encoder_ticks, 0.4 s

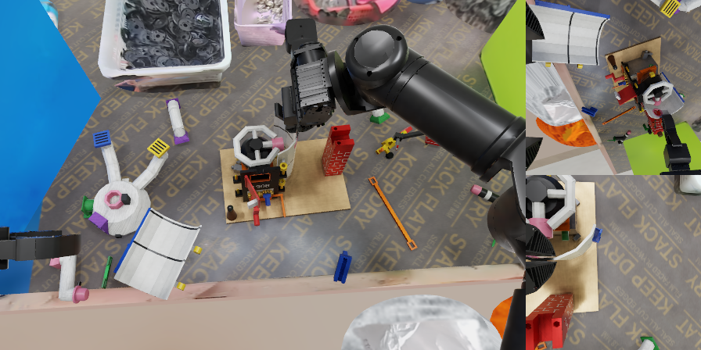R joints -108 -21 105 -66 -168 49 -65, 570 -68 199, 26 2 -96, 10 -100 0, 5. L joints -83 103 -64 -112 147 76 5, 308 277 290, 25 -75 -61, -27 -66 70, 94. Camera 146 3 873, 42 0 -91, 0 -100 0
819,1814,3238,1300,137,2609,1309,5,1102,3216,1318,771,3724,2915,2101,94

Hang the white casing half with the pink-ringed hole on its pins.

844,1808,3213,1294,159,2603,1300,0,1102,3216,1318,771,3724,2915,2101,94
